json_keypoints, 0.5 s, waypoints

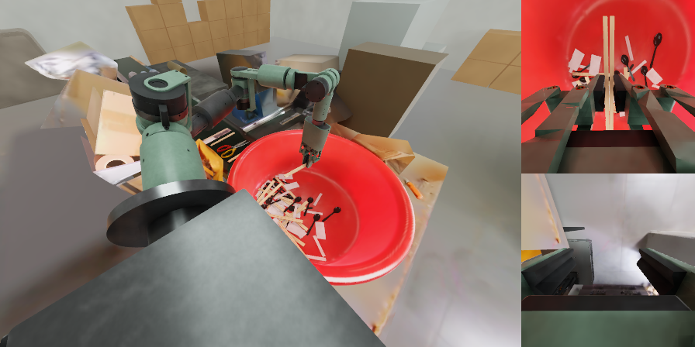R 395 -457 324, -1 0 -100, 2 -100 0, 75. L 549 343 242, 0 0 -100, -7 -100 0, 11. Base. Head 52 49. Camera 82 48 761, 39 53 -75, 79 -61 -2
{"right": {"points": [396.7, -457.3, 443.6, 394.4, -409.1, 323.8, 396.1, -504.5, 323.4]}, "left": {"points": [549.2, 342.9, 362.1, 548.0, 327.3, 242.1, 550.0, 358.0, 242.1]}, "base": [0.0, 0.0, 0.000], "head": [0.899, 0.850]}

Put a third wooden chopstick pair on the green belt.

{"right": {"points": [396.4, -457.4, 443.6, 394.3, -409.2, 323.9, 396.0, -504.6, 323.4]}, "left": {"points": [530.5, 469.0, 411.2, 531.1, 456.8, 291.1, 531.6, 481.8, 291.2]}}
